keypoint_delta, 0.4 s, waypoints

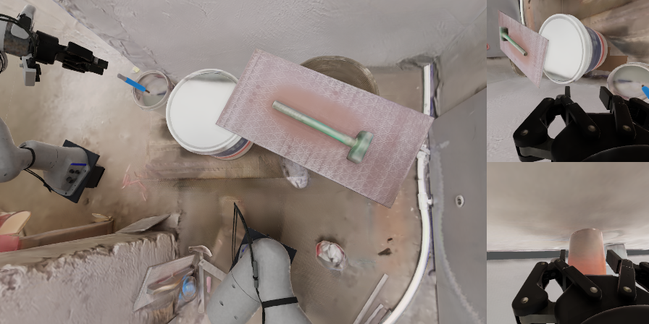R 384 1135 -659, 77 57 29, -30 -9 95, 74. L -559 642 404, 63 77 -6, -77 64 8, 56. Camera 1150, -19 97 16, 98 19 0

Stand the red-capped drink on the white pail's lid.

R500499497494501513504503485 L500501501498501499504495498
